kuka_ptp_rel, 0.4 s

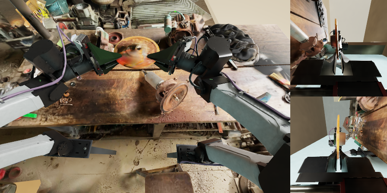R joints 15 74 43 33 -50 94, 292 -71 302, 42 91 2, -4 4 -100, 6. L joints -26 66 42 24 29 -90, 280 45 308, 57 -82 -1, 0 0 100, 14. Camera -18 -68 613, 44 4 -89, 5 -100 -2

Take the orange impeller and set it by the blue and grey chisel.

R: PTP_REL {A1 -0.03, A2 -0.32, A3 0.00, A4 -0.70, A5 -0.01, A6 -0.52}
R: GRIP(0.0)
L: PTP_REL {A1 0.08, A2 -0.02, A3 0.37, A4 -0.21, A5 0.18, A6 0.27}
L: GRIP(52.2)
